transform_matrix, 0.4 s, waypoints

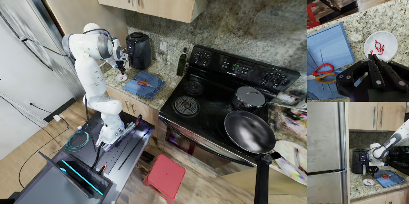R 467 224 96, 0 -1 -100, 39 92 -1, 7. Camera -260 -488 881, 54 27 -80, 44 -90 -1
matrix: -0.921 0.390 -0.004 0.467 0.390 0.921 -0.008 0.224 0.000 -0.009 -1.000 0.096; gripper: 0.007

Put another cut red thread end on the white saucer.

matrix: -0.931 0.365 0.001 0.469 0.365 0.931 0.003 0.265 0.000 0.003 -1.000 0.046; gripper: 0.000
